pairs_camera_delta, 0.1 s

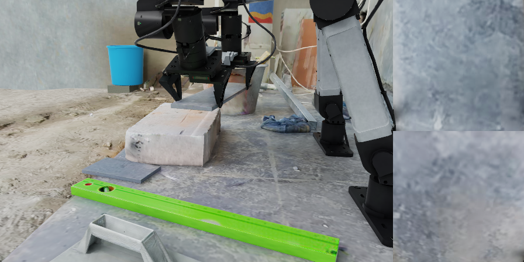R 102 -137 1017, 4 92 38, -94 -10 32, 92. L 5 -68 758, 13 78 61, 94 11 -34, 92. Camera 305, 0 -96 -27

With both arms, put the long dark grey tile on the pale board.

R: position x=-25 y=-6 z=+27 rotation rx=+0.0 ry=-2.7 rz=-1.3 grip=-41 | L: position x=-19 y=-20 z=+23 rotation rx=+2.0 ry=-2.9 rz=+1.2 grip=-41
